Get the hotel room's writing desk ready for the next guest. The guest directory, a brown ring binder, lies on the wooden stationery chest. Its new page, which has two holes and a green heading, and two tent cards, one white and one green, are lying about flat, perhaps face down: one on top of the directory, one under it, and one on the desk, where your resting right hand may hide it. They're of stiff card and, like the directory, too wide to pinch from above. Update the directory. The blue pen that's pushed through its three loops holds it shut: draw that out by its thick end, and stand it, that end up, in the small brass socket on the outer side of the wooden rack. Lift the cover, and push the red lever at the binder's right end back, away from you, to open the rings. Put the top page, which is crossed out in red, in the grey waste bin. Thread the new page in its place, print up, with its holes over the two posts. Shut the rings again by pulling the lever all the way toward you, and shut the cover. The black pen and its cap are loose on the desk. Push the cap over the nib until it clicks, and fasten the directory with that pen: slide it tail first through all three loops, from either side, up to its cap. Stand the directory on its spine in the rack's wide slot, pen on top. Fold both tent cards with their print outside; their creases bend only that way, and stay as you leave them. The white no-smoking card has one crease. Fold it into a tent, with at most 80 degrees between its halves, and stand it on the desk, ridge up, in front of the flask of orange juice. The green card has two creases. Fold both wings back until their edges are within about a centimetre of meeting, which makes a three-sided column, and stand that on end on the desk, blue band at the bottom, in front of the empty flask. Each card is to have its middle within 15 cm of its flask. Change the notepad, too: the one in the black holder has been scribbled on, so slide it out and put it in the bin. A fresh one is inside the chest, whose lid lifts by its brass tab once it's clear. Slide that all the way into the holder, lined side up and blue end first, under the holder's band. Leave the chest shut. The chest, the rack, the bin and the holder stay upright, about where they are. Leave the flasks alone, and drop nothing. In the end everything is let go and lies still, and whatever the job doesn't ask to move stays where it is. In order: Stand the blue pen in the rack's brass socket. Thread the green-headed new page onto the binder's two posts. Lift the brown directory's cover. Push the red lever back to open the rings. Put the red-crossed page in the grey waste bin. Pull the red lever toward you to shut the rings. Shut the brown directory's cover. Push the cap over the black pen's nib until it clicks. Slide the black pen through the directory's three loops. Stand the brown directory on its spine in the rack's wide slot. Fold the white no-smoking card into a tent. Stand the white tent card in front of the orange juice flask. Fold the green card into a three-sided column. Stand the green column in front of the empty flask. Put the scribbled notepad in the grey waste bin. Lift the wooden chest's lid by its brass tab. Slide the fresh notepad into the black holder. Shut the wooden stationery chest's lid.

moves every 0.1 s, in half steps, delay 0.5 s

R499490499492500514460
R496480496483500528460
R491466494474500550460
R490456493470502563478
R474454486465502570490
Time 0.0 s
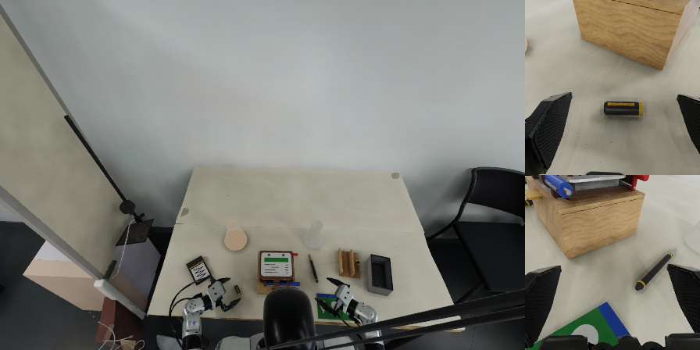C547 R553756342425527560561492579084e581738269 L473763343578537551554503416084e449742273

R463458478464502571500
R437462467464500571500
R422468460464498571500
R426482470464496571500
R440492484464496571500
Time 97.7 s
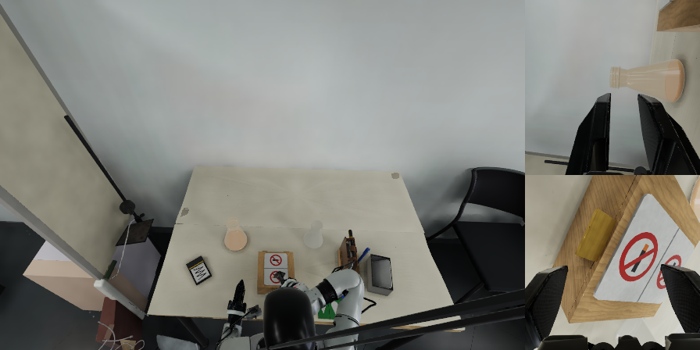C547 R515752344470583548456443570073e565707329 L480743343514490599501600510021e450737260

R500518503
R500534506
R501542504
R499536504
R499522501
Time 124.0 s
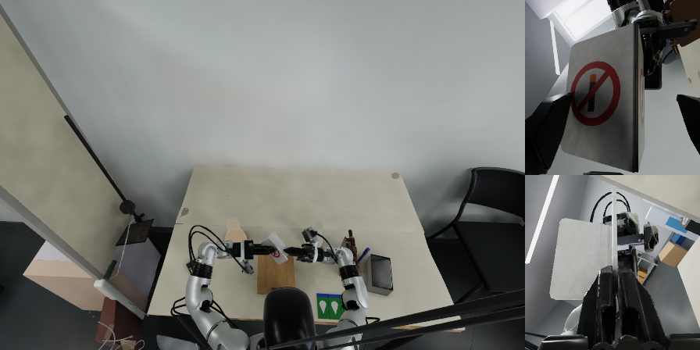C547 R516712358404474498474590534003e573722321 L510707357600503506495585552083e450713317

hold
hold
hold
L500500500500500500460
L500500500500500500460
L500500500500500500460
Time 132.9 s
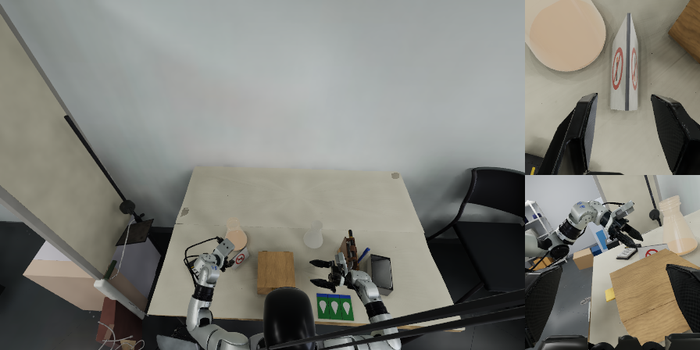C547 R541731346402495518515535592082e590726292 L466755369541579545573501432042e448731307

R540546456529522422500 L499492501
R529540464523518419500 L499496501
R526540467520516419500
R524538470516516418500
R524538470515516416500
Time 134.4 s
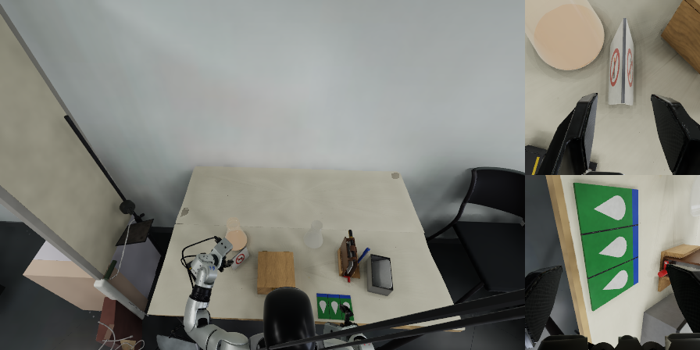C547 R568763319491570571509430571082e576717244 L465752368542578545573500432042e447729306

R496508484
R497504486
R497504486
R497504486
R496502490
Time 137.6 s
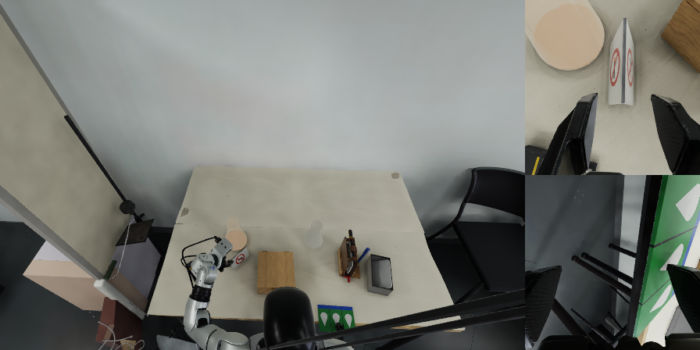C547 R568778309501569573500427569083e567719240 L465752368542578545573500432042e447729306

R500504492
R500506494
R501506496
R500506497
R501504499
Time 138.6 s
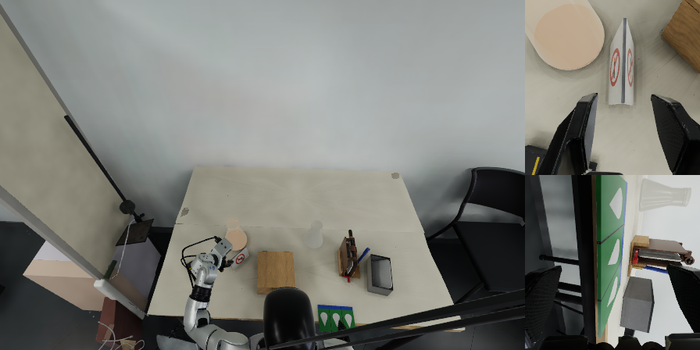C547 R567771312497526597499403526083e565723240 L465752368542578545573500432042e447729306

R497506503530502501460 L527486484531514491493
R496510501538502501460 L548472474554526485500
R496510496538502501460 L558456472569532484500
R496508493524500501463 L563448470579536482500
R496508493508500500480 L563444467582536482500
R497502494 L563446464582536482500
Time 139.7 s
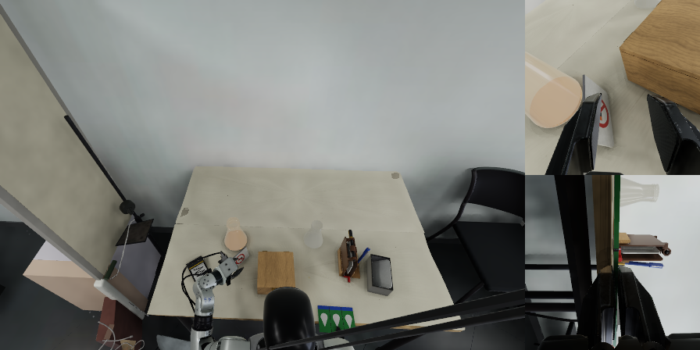C547 R567772313499501600501400501003e563731245 L479746360566541563556528422036e453745289

R499486496 L562474454561534484500
R499472493 L548482463547526487500
R490442530494476506499 L528494474524516493500
R482420572487456513499 L517500483508510494500
R474404604482440519499 L511502489500506497500
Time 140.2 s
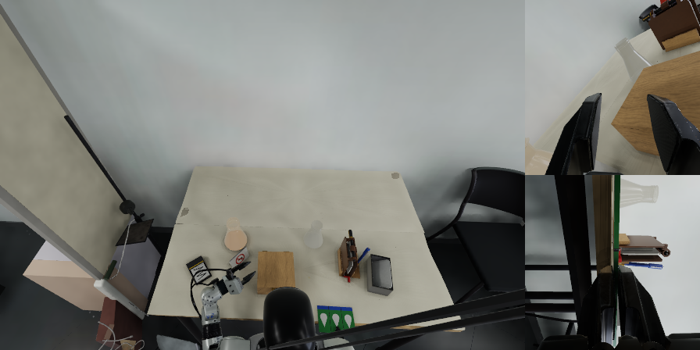C547 R567772313499501600500400501003e564731245 L492736352584495554545564437036e463751284

R467400614479436524499 L510502493499504496500
R449404610478434526499 L510502493
R432406601478434526499 L510502493
R408414583478438526499 L507502496
R395422571476440524499 L504500496
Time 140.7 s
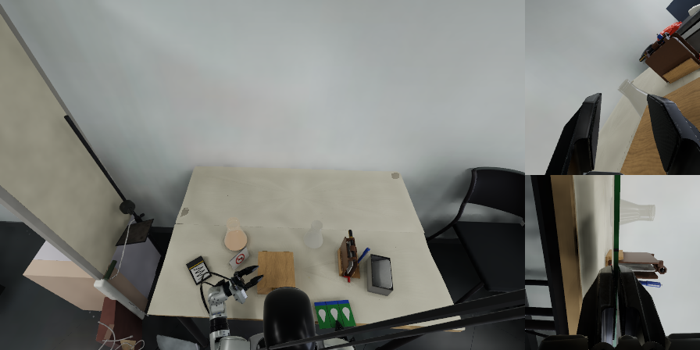C547 R565764319481509598501400509003e571725246 L498733348589478540541576450036e467752288

R389434559473442524499
R387442552469440523499
R403454531466436523499
R420464514465432522499
R436468499465430522499
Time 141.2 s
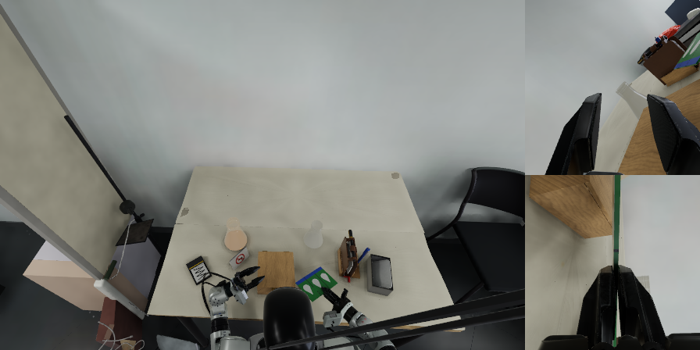C547 R549746340433518572505404528003e592720269 L499733347589477538541576449036e467752288

R443462498468430522499
R462464499476446519499
R475466503485460516499
R493474507494482511499
R499472510502494510499
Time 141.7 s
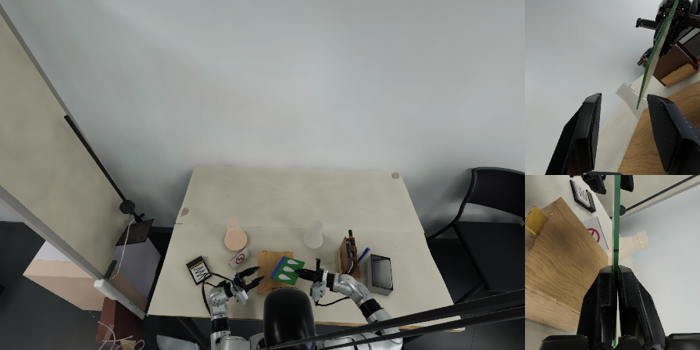C547 R526735349405516526498413550003e590724298 L499733347589476538542575449036e467753288

R506474511506502506499
R503472511506502506499
R503472511507502504499
R502472510506502506499
R502476510507502504499
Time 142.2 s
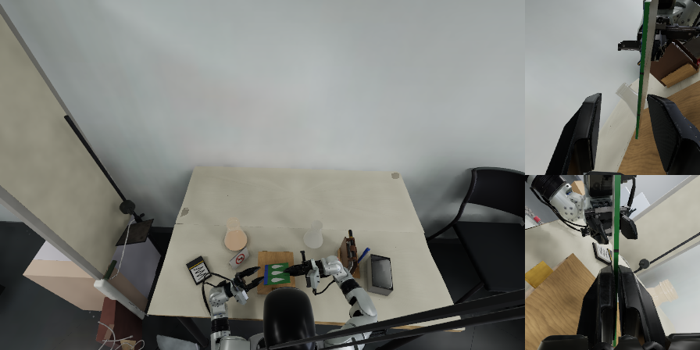C547 R517733347401509489486423562003e579727314 L499733347589476538542575449036e467753288

R500482506504500504499
R500488503
R500496503
hold
hold
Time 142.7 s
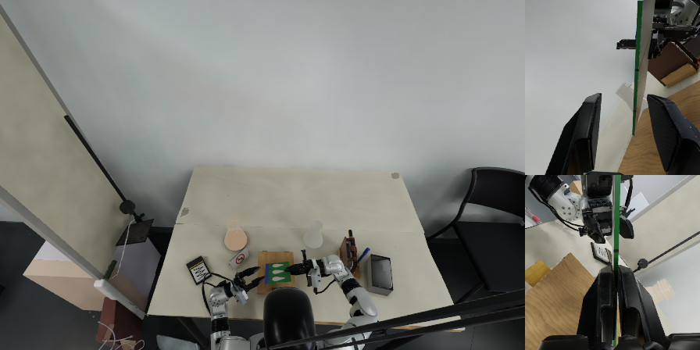C547 R518732347401508489487422561003e579727314 L499733347589476538542575449036e467753288

hold
hold
L511498503496510516484
L524496504492520528484
L534496505489528540491
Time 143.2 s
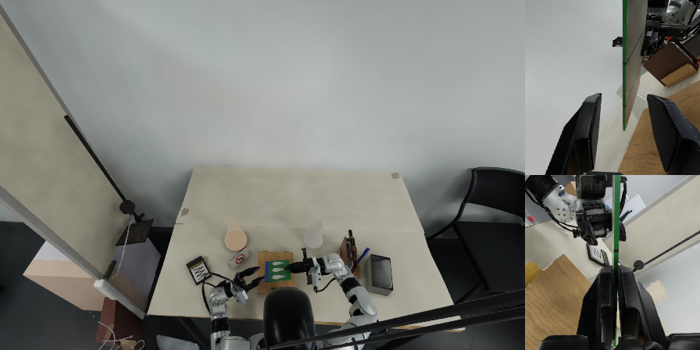C547 R518730348401507490488421560003e579726315 L499733347589476538542575449036e467752288

L538498507488530541500
L524500504492518528500
L511502503495508514500
L501504501
hold
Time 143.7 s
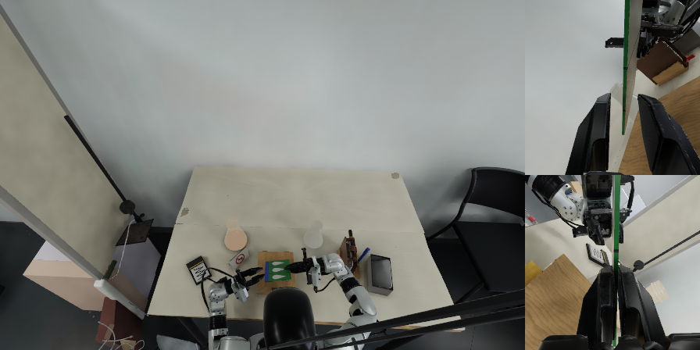C547 R518730348401507489488421560003e578726315 L501732347594486532530578445021e464751290

hold
hold
hold
L499500501501500501480
L499498501500500500480
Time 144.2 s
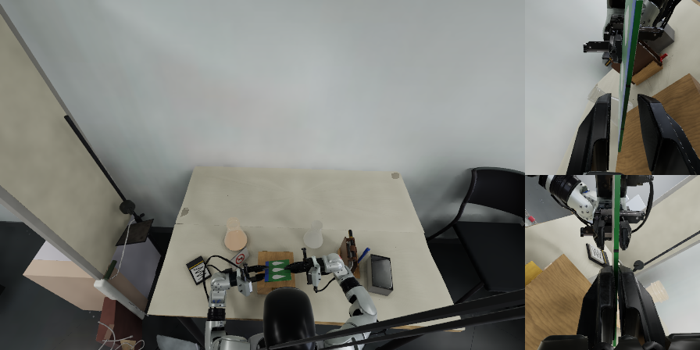C547 R518730348401507489488421560003e578726315 L505732347598501522513578439020e461748295

L499498501500500500493
hold
hold
hold
hold
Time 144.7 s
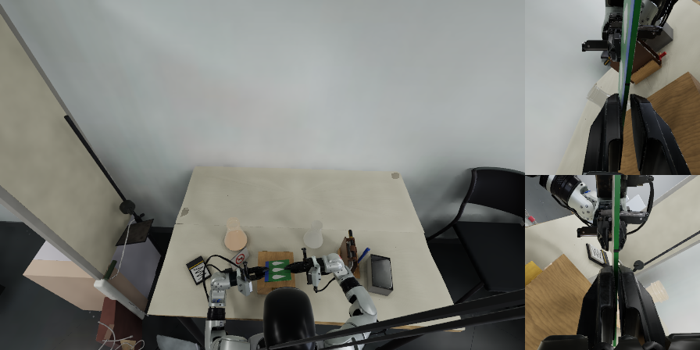C547 R518730348401507489488421560003e578726315 L505732347598502522512578439006e461748295

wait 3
R501500499500500500540
R501500499500500500540
R500500500500500500540
R500500500500500500540
R500500500500500500537
R500500500500500500522
R500500500500500500507
hold
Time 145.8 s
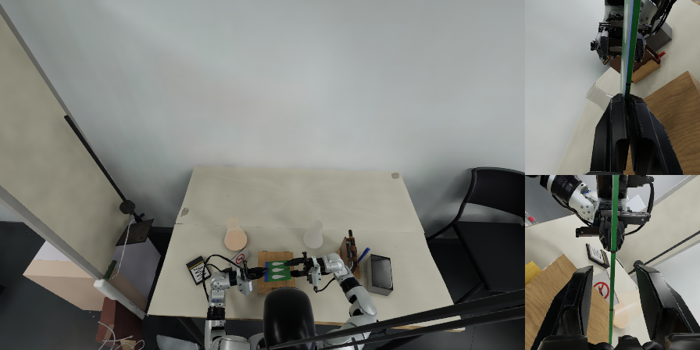C547 R518730348401507489488421560039e578726315 L505732348598503522512578438003e461748296

hold
hold
hold
hold
hold
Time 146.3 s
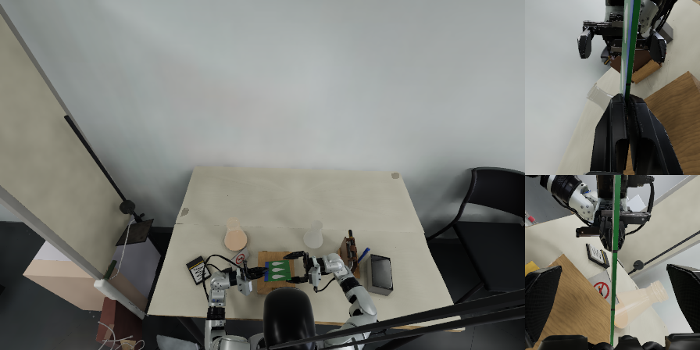C547 R518730348401507490488421560083e579726315 L505732348598502522512578439003e461748295

hold
R521500501 L468484507511488483499
R544498504 L432466515521476467499
R546486522472506489500 L406456522526466456499
R534478536445512479500 L398454524528464454499
R502470538423514473500 L432470515518476470499
R476468533416514471500 L466488506508488486499
R438452521413514468500 L493496501
R415438512411516469500
R408444502410518466500
R415458504409518464500
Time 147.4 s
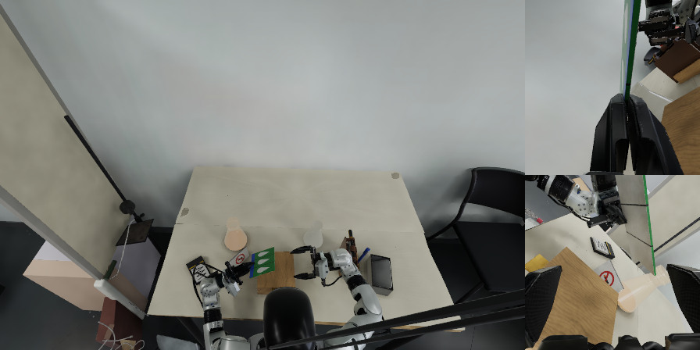C547 R524726352401513492485433573083e581721315 L491725351589475537541580456003e461749294

R432482506409518464500
R449496512410522466500
R472506514428520471500
R483504512443516478500
R494504511467510488500
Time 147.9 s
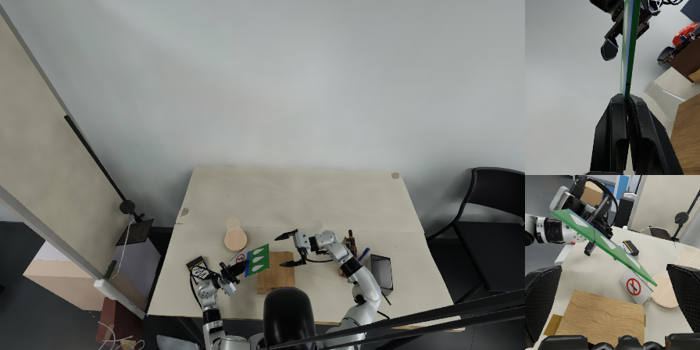C547 R509712356405529488484489598083e576706323 L488724352587470539546579459003e462749294

R502502510486506495500
R506502508
R503500506
R503500506
R503500506
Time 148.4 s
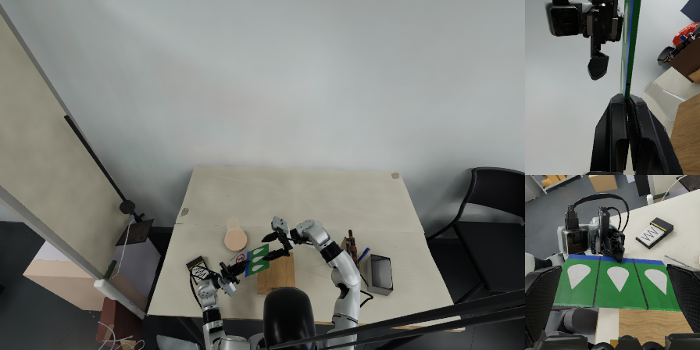C547 R498710356411540478497542591083e561697330 L488724352587470540546579459003e462749294

hold
hold
hold
hold
hold
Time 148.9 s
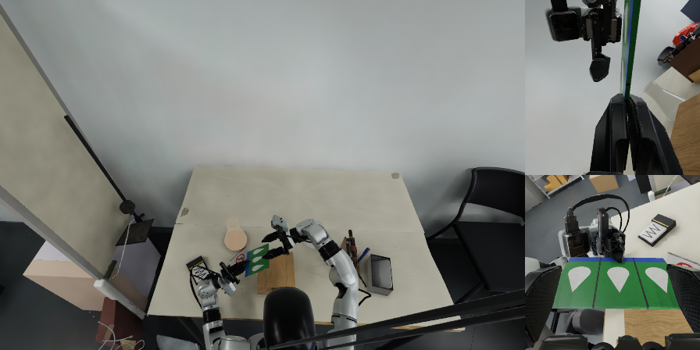C547 R498710357411540478499546589083e559696330 L488724352587470540546579459003e462749294

R496520493497500503500
R490538487496500507500
R496542479496506518500
R501530476499510530500
R508522474502514535500
R507526470502512535500 L493490501503498494499
R500522472500516540500 L493490501503498494499
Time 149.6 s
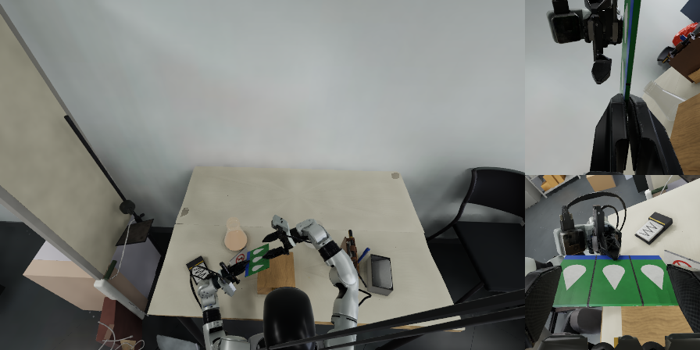C547 R498713357411541479500546589083e561698330 L488724352587470540546579459003e462749294

R493512476499518547500 L496492501
R486492486501522554500
R483476495505526558500 L504508499
R482474499505528558500 L503510497
R486476500505528558500 L503508497
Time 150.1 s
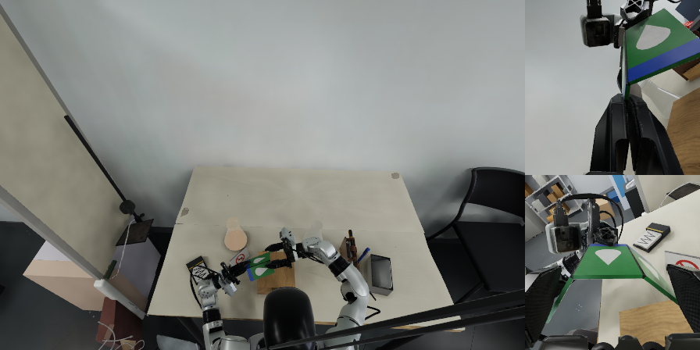C547 R501723354403522489501547588083e571713325 L488725352587472539544579458003e462749294

R492480500506518537500 L503506500
R499482499507508518500 L501504501
R501488499504502504500 L501504501
R500492494
R500492494
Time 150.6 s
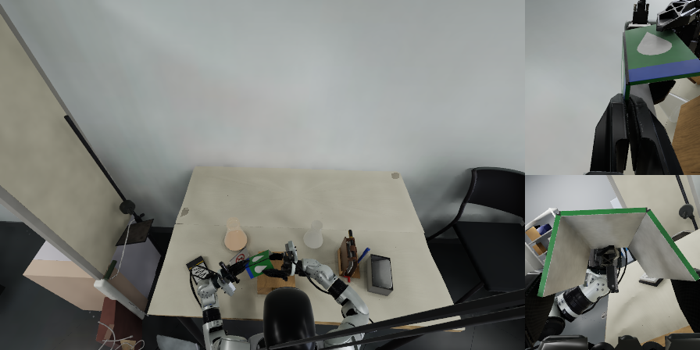C547 R497725352401484507498550587083e573730316 L488723352587469539546579460003e462749295

R500492494
R500494494
R500494494
R499496496
R500498497
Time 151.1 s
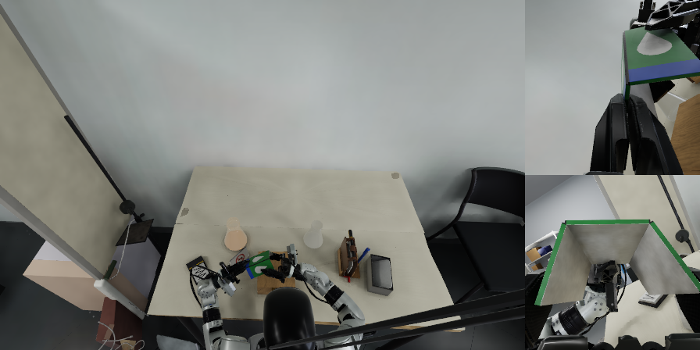C547 R497724353404474513499548588083e571735313 L488723352587470539546579459003e462749295

hold
hold
R500500500500500500460
R500500500500500500460
R500500500500500500460
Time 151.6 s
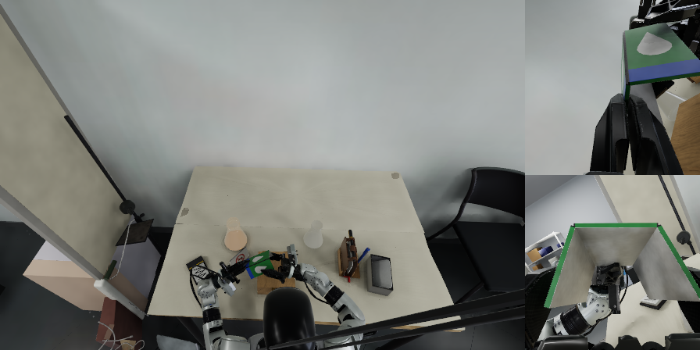C547 R497723352405473513498547588083e571736312 L488724352587470539546579459003e462749295

R500502500500500500474
R500502500500500500484
R500500500500500500490
R500500500500500500491
R500500500500500500491
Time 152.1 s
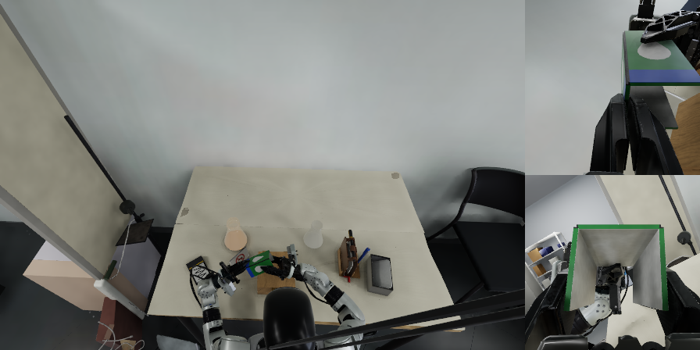C547 R497723352405473513498547588046e571736312 L488724352587470539545579459003e462749295

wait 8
L499500499500500500514
L499500499500500500508
L499500499501500499505
L499500499
L499500499
hold
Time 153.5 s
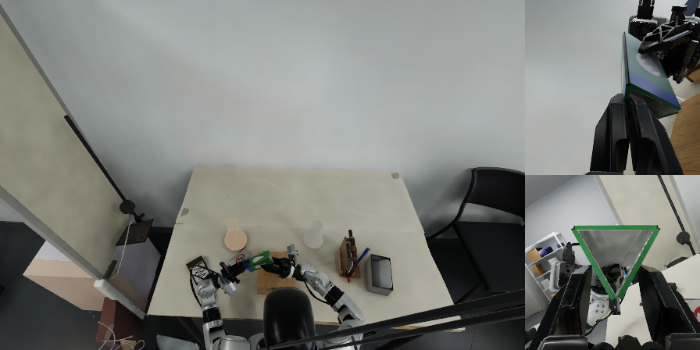C547 R497723352405473513498547588035e571736312 L488724352587470539545579459004e462749295

hold
hold
hold
L486506497
L472512495
